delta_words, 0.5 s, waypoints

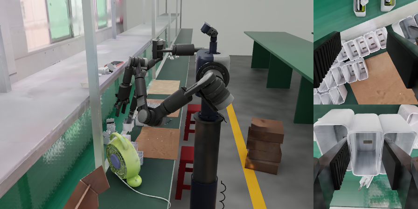R -183 760 1748, -30 96 1, -3 0 -100, 34. L -220 650 1625, -23 97 12, 50 1 87, 52. Camera 874, 0 34 94, 100 0 0

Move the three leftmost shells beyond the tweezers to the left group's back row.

R down 27 near 1 tipaway 0 close 10 L right 0 open 2
